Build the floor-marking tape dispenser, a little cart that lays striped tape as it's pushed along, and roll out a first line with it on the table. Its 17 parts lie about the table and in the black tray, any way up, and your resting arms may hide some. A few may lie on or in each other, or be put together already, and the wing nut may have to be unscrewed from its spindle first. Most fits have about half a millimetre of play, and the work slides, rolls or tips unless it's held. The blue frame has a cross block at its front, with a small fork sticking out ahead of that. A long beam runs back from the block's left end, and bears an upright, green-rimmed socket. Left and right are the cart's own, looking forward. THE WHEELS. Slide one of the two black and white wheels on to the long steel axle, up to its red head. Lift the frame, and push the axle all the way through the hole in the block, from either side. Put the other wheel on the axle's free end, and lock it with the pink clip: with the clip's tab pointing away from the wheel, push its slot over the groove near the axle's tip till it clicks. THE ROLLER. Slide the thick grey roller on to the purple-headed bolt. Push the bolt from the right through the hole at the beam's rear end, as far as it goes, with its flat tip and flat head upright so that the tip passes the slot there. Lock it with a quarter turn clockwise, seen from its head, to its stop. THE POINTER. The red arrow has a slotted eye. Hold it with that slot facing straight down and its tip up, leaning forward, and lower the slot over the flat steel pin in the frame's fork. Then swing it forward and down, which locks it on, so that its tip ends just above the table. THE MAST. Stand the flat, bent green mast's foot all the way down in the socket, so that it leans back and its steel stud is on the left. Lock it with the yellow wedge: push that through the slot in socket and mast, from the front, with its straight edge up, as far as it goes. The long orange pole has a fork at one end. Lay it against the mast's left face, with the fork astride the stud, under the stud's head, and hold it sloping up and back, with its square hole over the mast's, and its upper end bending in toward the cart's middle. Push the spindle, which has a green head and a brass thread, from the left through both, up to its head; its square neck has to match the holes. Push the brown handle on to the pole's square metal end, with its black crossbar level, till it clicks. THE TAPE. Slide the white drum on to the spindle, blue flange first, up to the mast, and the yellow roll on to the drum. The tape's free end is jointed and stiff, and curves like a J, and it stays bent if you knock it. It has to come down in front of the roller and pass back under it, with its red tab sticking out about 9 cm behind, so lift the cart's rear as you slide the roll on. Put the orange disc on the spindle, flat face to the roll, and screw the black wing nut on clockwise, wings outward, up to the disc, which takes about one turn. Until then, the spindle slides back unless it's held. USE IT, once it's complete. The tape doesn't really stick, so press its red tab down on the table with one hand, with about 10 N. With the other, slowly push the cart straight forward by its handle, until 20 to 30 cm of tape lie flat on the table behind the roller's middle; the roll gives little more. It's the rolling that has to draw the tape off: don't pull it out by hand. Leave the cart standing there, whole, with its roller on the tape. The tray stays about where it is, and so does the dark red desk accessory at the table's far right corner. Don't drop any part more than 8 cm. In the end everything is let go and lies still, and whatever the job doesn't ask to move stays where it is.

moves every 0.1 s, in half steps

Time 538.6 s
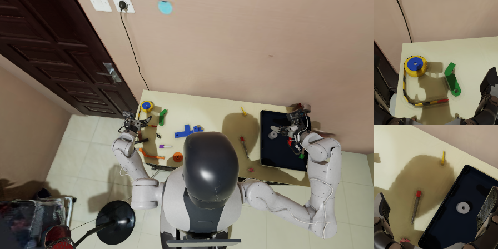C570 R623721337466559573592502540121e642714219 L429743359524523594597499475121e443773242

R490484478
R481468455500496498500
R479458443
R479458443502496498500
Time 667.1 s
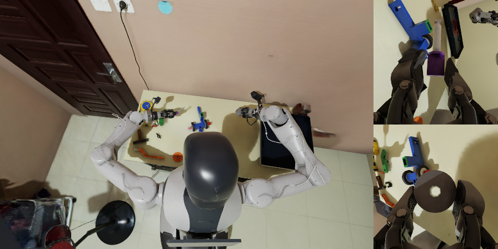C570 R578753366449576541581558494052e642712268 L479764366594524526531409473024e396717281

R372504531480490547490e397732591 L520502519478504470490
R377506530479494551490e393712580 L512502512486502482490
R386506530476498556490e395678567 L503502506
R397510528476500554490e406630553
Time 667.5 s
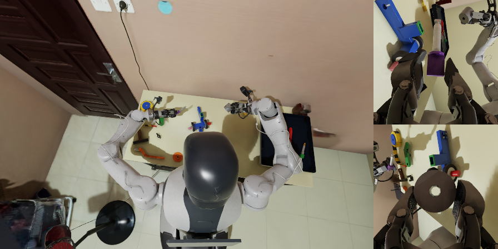C570 R559752372432566532567573492052e630735282 L481764368596516523521404480024e400721285

R408510522483496540490
R420494519493492526490
R425490525494492522490
R425494523492492522490
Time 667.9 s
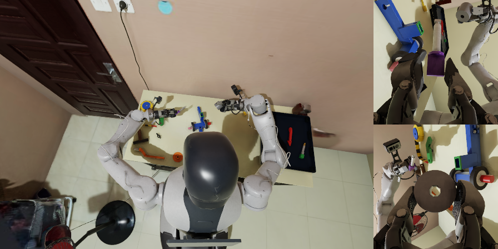C570 R544753376419554524553584489052e618743290 L481764368596516523521404480024e400721285

R425496521492492522490
R425504521492492522490
R425506521492492522490
R426514520492492520490
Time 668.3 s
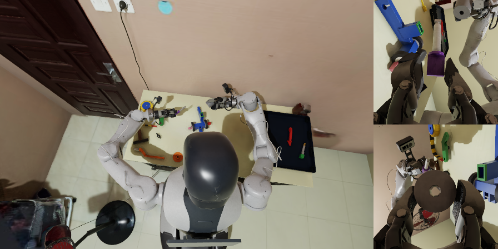C570 R530754380411543517541590486052e607746296 L481764368596516523521404480024e400721285

R428516520494492520490
R428520520494492520490
R430524518492492520490
R430526518492492520490
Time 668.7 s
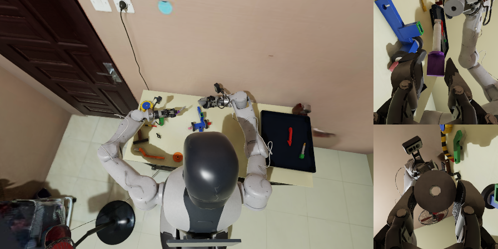C570 R519759384406533512531594484052e597746301 L481764368596516523521404480024e400721285

R432526517492492520490
R455514511494494513490
R461512508496496509490
R461510510496496511490e457472522
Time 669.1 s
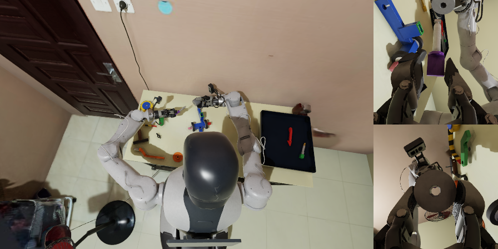C570 R509764387403522507521596481052e586743306 L481764368596516523521404480024e400721285

R459514508496496511490
R473508507497498505490
R477500496
R478494490501498504490
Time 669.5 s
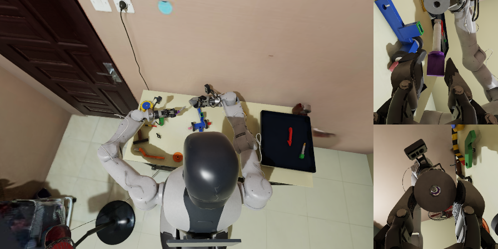C570 R504765388402519505518596480052e580740309 L481764368596516523521404480024e400721285

R479500486
R484502489
R486500490
R491500494
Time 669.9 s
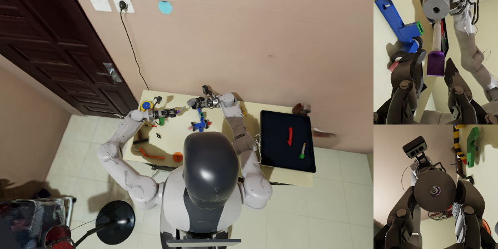C570 R501766386402518505517597480052e580742307 L481764368596516523521404480024e400721285

R491500494
R491500494
R489500494498498502490
R493500495
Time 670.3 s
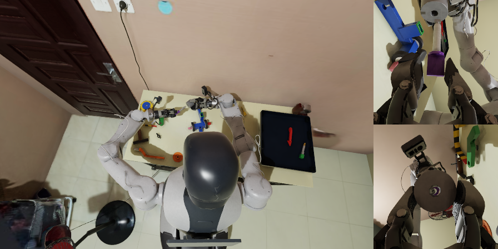C570 R499766385402518504517596480052e580743307 L481764368596516523521404480024e400721285

R495496497
R498494498
R498496498
R498496500
R498496500
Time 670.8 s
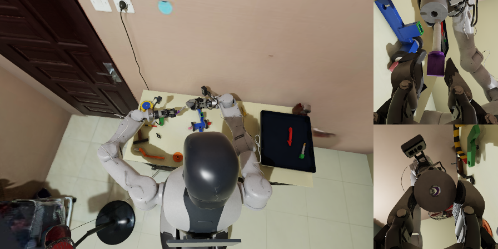C570 R499766385402518504517596479052e579743307 L481764368596516523521404480024e400721285

R498496498
R498494498
R498496498
R498496498
R498496498
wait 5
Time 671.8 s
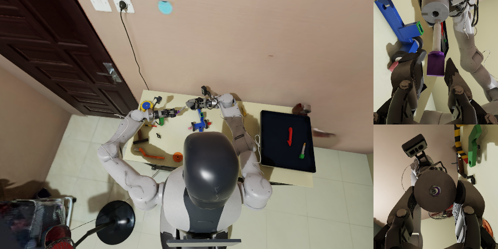C570 R499766385402517504516597480052e580744307 L481764368596516523521404480024e400721285

hold
R495498497502502498490
R492494491504504497490
R492496489504504497490
R494500489
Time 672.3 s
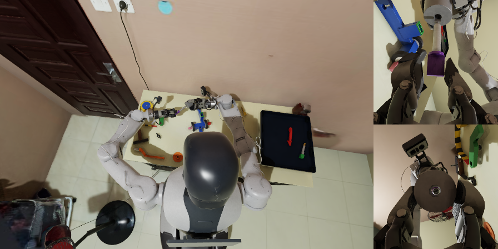C570 R497764383402519506517597481052e582747305 L481764368596516523521404480024e400721285

R495500493502502498490
R495502495
R495502493
R493504493
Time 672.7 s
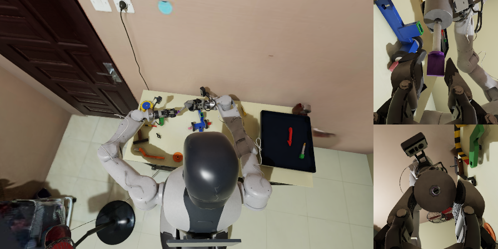C570 R496764382402520507518597481052e583748303 L481764368596516523521404480024e400721285

R495502495
hold
hold
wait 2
R495502497
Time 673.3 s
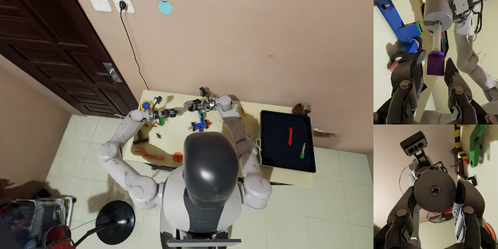C570 R495764381402520507518597481052e583749303 L481764368596516523521404480024e400721285

R493502495
R493502493
R493502493
R492502491
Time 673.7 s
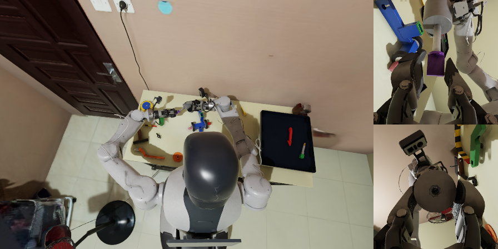C570 R493765380402519507518597481052e583750302 L481764368596516523521404480024e400721285

R493502493
R495502497
hold
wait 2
R486500489
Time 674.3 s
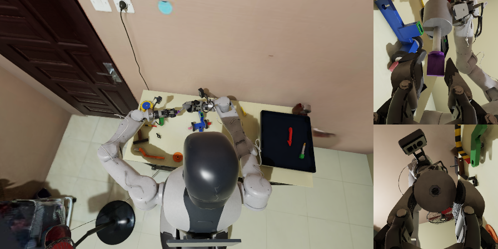C570 R493765380402519507518597481052e583750302 L481764368596516523521404480024e400721285

R478500480
R480500479
R482500483
R483500485
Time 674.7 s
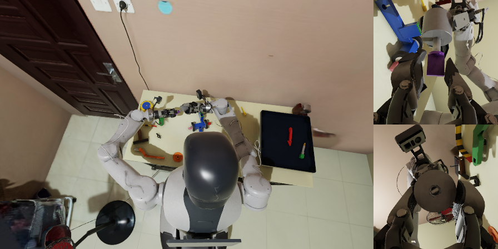C570 R489765376402520508518597481052e583753300 L481764368596516523521404480024e400721285

R485500487
R488500490
R490500490
R488500488
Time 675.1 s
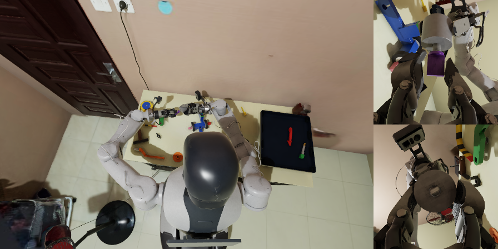C570 R487765375402520508518597481052e582754299 L481764368596516523521404480024e400721285

R488498488
R488498488
R490498490
R495500495
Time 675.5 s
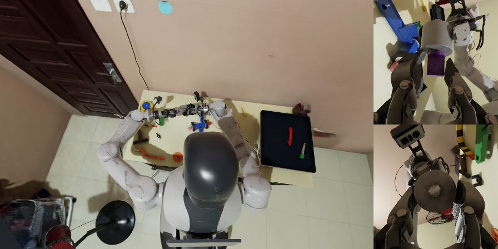C570 R485765373402520507518597481052e582755298 L481764368596516523521404480024e400721285

hold
hold
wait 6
R500500500500500500514
hold
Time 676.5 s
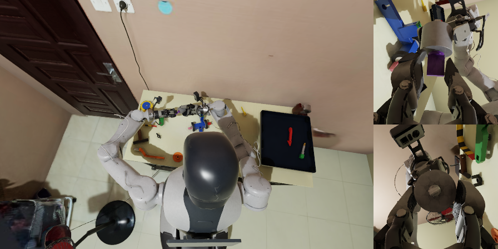C570 R485765373402520507518597481057e582755298 L481764368596516523521404480024e400721285

hold
R500500500500500500492
R500500500500500500490
R500500500500500500493
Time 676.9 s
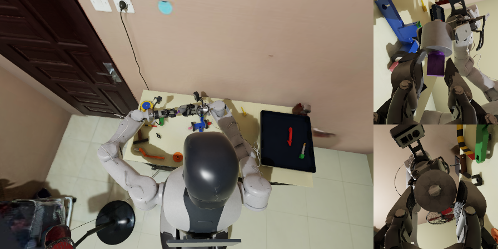C570 R485765373402520507518597481056e582755298 L481764368596516523521404480024e400721285

hold
hold
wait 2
R502500502500500500510
R502500502500500500510
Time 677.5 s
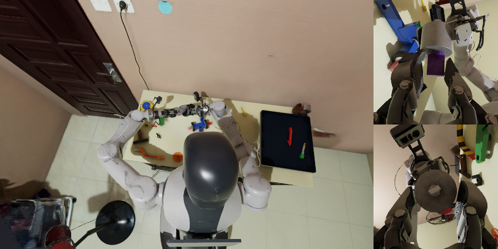C570 R485765373402520507518597481060e583755298 L481764368596516523521404480024e400721285

R518496499500500500507
R532494498
R553488498501500494500
R565482498504500487500
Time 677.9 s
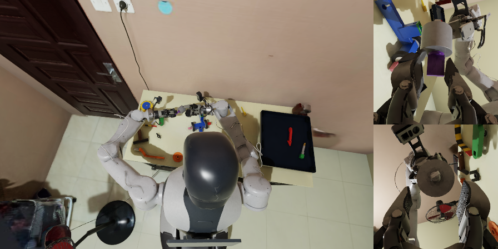C570 R490764372402521507520596481064e586755297 L481764368596516523521404480024e400721285

R555474502510496476500
R544470504512494467500
R531468502514492465500
R529476503513492463500
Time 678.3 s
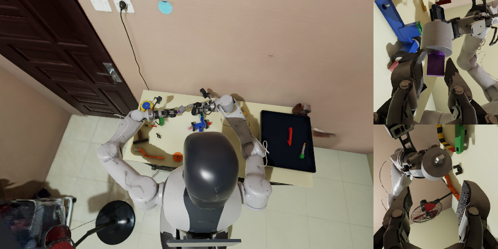C570 R499759371410543504543590489064e594748301 L481764368596516523521404480024e400721285

R529488503511492463500
R529492505514492465500
R529500505513494463500
R529504503511494463500
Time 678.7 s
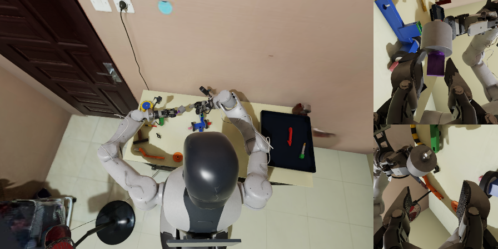C570 R505760371424565504565576498064e597738306 L481764368596516523521404480024e400721285

R529504501512492465500
R531504502511492463500e514436522
R529504503511492463500e512432522
R532504506513494463500
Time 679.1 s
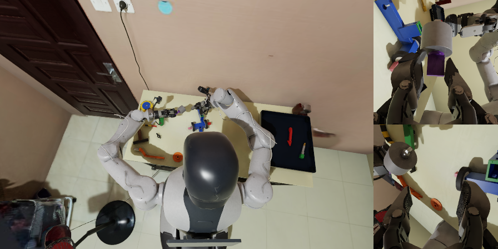C570 R509762371440580505580560506064e598728310 L481764368596516523521404480024e400721285

R531506504513494463500
R529506503511492463500
R527510501511492463500
R527514501511492463500e490436514
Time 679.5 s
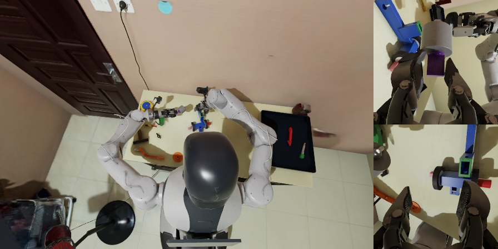C570 R516766371465593510593533515064e596719313 L481764368596516523521404480024e400721285

R524522499512492465491e490438512
R528522507512494467491
R519518504508496476494
R513514502505496483489
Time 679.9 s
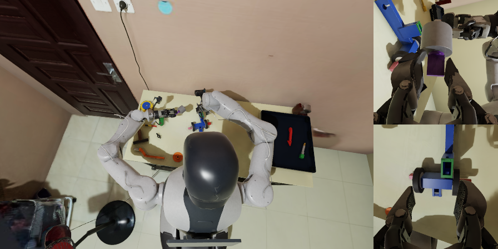C570 R520770371484598515597513521054e594711315 L481764368596516523521404480024e400721285

R511514502506498487490
R508512500504498489494e493472503
R506508501502498491500e493468503
R509504506504498491500
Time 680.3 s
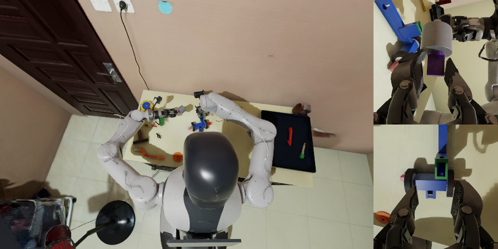C570 R522773370490598516597506522047e592707315 L481764368596516523521404480024e400721285

R507504505504498491500
R507506503502498491500
R507506503503500493500
R505504503e494478501
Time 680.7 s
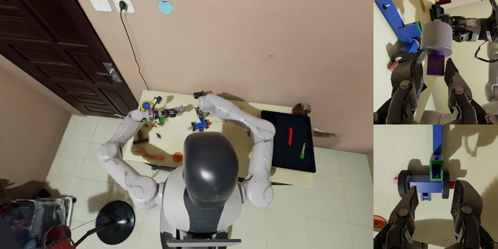C570 R523775371495598518597501523047e591706316 L481764368596516523521404480024e400721285

Re496478501
R505494505
R501494504
R500496502
R501496504
R501496504
R501496504
R500496502
R500496502
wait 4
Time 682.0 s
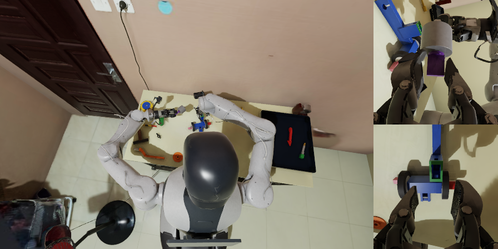C570 R523775371495598518597500523047e591704316 L481764368596516523521404480024e400721285

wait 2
R501524504
R499544506
R500548500
R498540498
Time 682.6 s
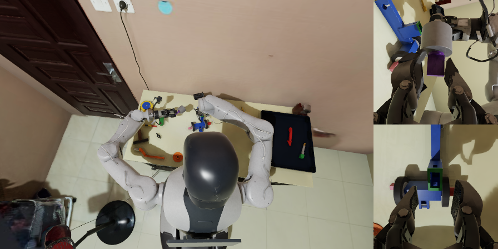C570 R523781372495598519597500523047e590707316 L481764368596516523521404480024e400721285

R498534500
R498532500
R500524498
R500520498
